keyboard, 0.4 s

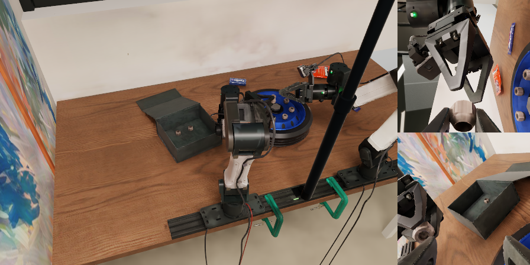R 303 694 903, -100 7 5, 8 52 85, 52. L 245 688 849, 88 3 47, 0 100 -5, 20. Camera 912, 0 70 71, 100 0 0

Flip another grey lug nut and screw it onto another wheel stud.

R> a6 r10 s7 i21 q13 j7 L> r1 x6
